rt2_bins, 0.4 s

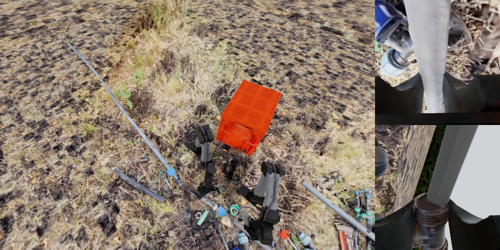R 289 21 136, 84 52 -15, -5 36 93, 39. L 225 386 99, 36 -10 -93, -92 -18 -34, 21. Camera 557 176 1324, -42 -42 -81, -71 70 0

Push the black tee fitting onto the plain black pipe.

0 128 128 129 128 128 128 255 128 128 128 128 128 128 255
